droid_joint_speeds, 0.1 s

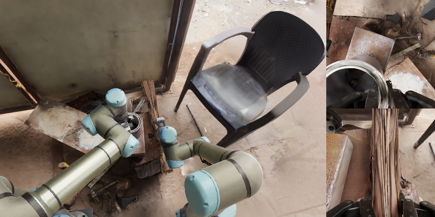R joints 103 -78 139 -173 -93 188, 432 -117 42, 38 3 -92, 9 -100 0, 42. L joints 43 -88 109 -112 -90 -64, 427 82 189, 0 0 -100, -31 95 0, 15. Camera 4 19 1188, 45 -14 -88, -13 -99 9

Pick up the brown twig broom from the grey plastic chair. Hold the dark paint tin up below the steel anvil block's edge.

[0.01, 0.06, 0.00, -0.06, 0.00, 0.01, 0.97, 0.00, 0.01, 0.03, -0.04, 0.00, 0.00, 1.00]
